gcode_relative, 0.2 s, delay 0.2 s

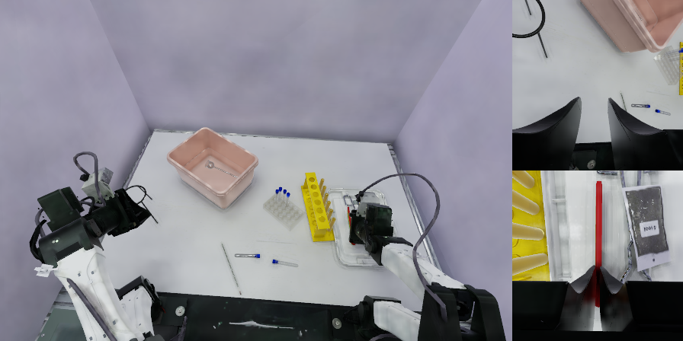R 275 -307 38, 69 -1 -73, -1 -100 0, 5. L 189 328 228, 81 -15 -57, 14 -90 42, 33. Camera -130 -2 835, 63 4 -78, 7 -100 0

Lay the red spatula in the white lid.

T1 G91 G1 X-0.3 Y0.3 Z-0.7 A0.1 B0.2 C0.0 S20.5
T2 G91 G1 X0.0 Y0.0 Z0.0 A0.0 B0.0 C0.0 S33.8
